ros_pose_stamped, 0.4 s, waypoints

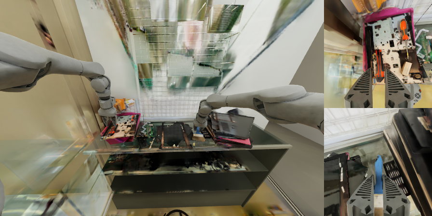R 739 -295 27, 41 -12 -91, -29 -96 -1, 31. L 626 420 176, 20 18 -96, 7 -98 -17, 47. Base. Camera 52 26 572, 91 1 -41, 0 -100 -2
right_pose: {position: {x: 0.7393, y: -0.2945, z: 0.0270}, orientation: {x: 0.965, y: -0.145, z: 0.215, w: 0.029}}
right_gripper: {position: 0.0312}
left_pose: {position: {x: 0.6259, y: 0.4204, z: 0.1757}, orientation: {x: -0.990, y: -0.025, z: -0.102, w: 0.091}}
left_gripper: {position: 0.0466}
base: {forward: 0.0000, left: 0.0000, turn_left: 0.000}

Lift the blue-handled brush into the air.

right_pose: {position: {x: 0.7384, y: -0.2951, z: 0.0248}, orientation: {x: 0.965, y: -0.145, z: 0.214, w: 0.032}}
right_gripper: {position: 0.0000}
left_pose: {position: {x: 0.6259, y: 0.4205, z: 0.1758}, orientation: {x: -0.990, y: -0.025, z: -0.102, w: 0.091}}
left_gripper: {position: 0.0483}
